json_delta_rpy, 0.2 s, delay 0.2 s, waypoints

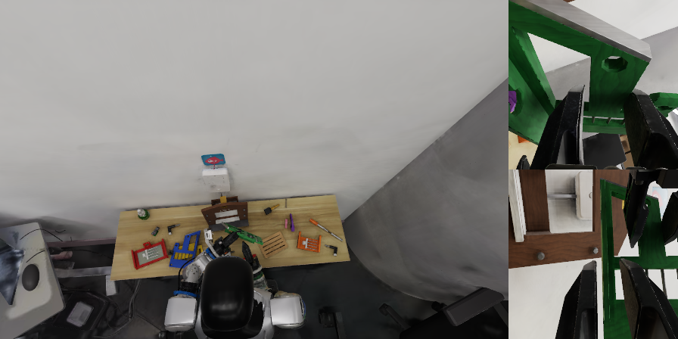R 217 -25 133, 86 36 37, -38 -3 92, 14. L 251 -3 200, 58 -80 19, -36 -4 93, 24. Camera 30 -40 1205, 43 -2 -90, -1 -100 2

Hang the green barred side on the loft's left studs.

{"right": {"position": {"x": -2.0, "y": 2.9, "z": -0.8}, "rotation": {"roll": 0.4, "pitch": 1.2, "yaw": 2.4}, "grip": 0.67}, "left": {"position": {"x": -0.3, "y": -1.9, "z": 7.7}, "rotation": {"roll": 1.0, "pitch": -3.3, "yaw": -0.7}, "grip": 0.00}}
